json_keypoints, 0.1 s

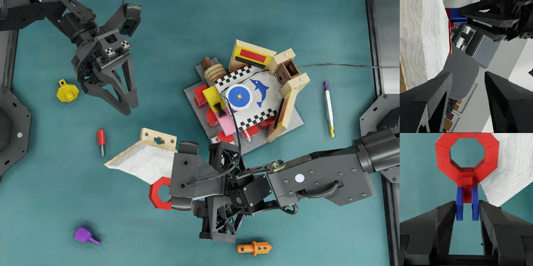R -138 7 157, -4 53 -85, 99 -10 -11, 21. L 18 122 207, -78 -59 -22, 11 -48 87, 29. Camera -158 14 784, 21 -3 -98, 0 -100 3
{"right": {"points": [-132.6, -56.9, 258.8, -157.8, 8.7, 159.4, -117.6, 4.6, 154.8]}, "left": {"points": [111.1, 193.0, 234.1, 20.7, 110.4, 228.8, 15.3, 133.9, 185.6]}}

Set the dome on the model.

{"right": {"points": [-143.5, -46.5, 292.9, -165.7, 25.0, 198.6, -148.1, 18.6, 191.7]}, "left": {"points": [110.9, 192.8, 233.9, 20.5, 110.2, 228.9, 15.0, 134.0, 185.2]}}
